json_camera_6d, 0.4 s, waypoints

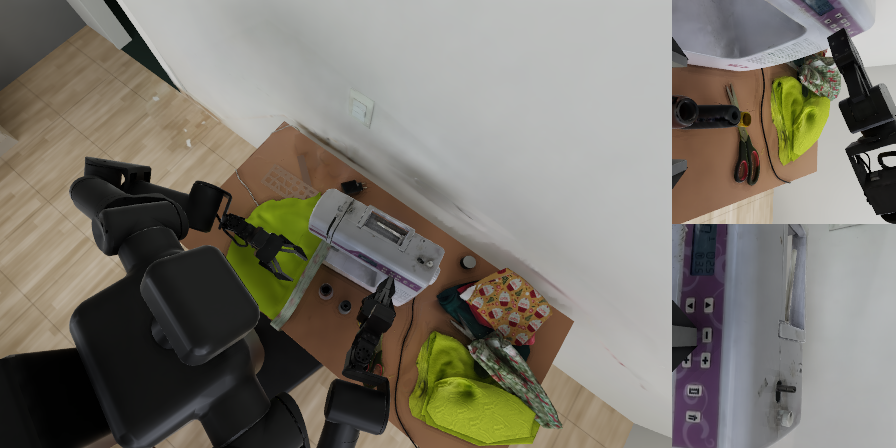R 137 157 812, 42 -68 60, 89 44 -13, 0. L -110 125 871, 76 60 25, -55 80 -24, 61. Camera 1080, 0 -29 -96
{"right": {"position": [0.137, 0.157, 0.812], "rotation": [0.175, -0.585, -0.792, 0.891, 0.436, -0.126], "gripper": 0.000}, "left": {"position": [-0.110, 0.125, 0.871], "rotation": [0.344, -0.045, -0.938, -0.555, 0.796, -0.242], "gripper": 0.061}}

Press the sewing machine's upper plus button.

{"right": {"position": [0.155, 0.158, 0.815], "rotation": [0.174, -0.586, -0.791, 0.889, 0.439, -0.129], "gripper": 0.000}, "left": {"position": [-0.110, 0.125, 0.871], "rotation": [0.343, -0.045, -0.938, -0.555, 0.796, -0.241], "gripper": 0.062}}
